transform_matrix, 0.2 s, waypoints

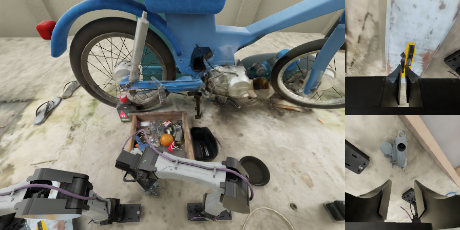R 107 52 153, 25 12 -96, 72 -69 10, 46. L -55 487 155, 7 12 -99, 63 -77 -5, 7. Camera -91 -12 820, 64 -4 -76, -2 -100 3
right matrix: 0.645 0.720 0.255 0.107 0.717 -0.686 0.122 0.052 0.263 0.104 -0.959 0.153; gripper: 0.046
left matrix: 0.773 0.631 0.067 -0.055 0.622 -0.774 0.122 0.487 0.129 -0.053 -0.990 0.155; gripper: 0.007

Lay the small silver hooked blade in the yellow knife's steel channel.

left matrix: 0.770 0.634 0.071 -0.054 0.626 -0.773 0.107 0.484 0.123 -0.037 -0.992 0.156; gripper: 0.000
